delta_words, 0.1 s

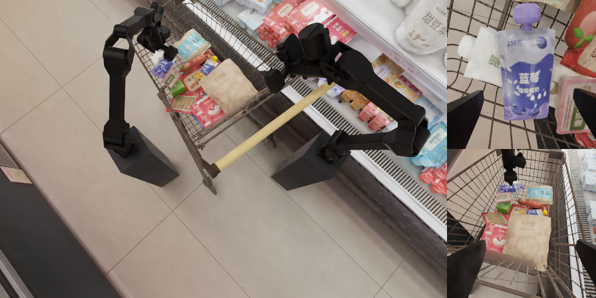R 152 668 436, -59 65 48, 63 0 77, 85. L -287 1018 701, 0 100 0, 86 0 -52, 80. Camera 1149, 1 97 24, 100 -1 0

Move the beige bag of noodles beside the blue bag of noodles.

R right 0 open 1 L right 5 near 1 ccw 1 close 1
